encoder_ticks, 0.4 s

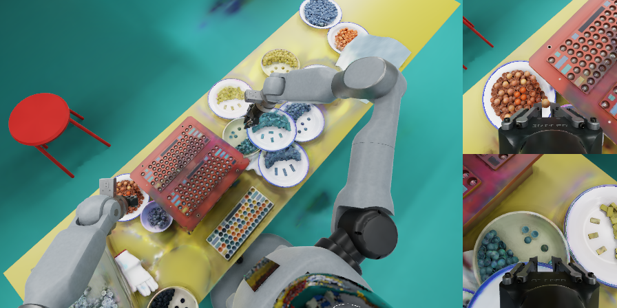R joints -140 -38 57 79 76 -16 -28, 511 -384 45, 22 25 -94, 76 -65 0, 24. L joints -43 -50 107 -95 -114 37 -9, 547 147 134, 28 -20 -94, -64 -77 -3, 14. Camera 154 26 1148, 25 -24 -94, -68 -73 0
460,1613,2693,2951,2915,1866,1725,24,1561,1474,3261,965,752,2472,1948,14

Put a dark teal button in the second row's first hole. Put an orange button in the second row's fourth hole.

459,1611,2695,2950,2917,1866,1726,25,1559,1367,3229,824,555,2374,1714,0
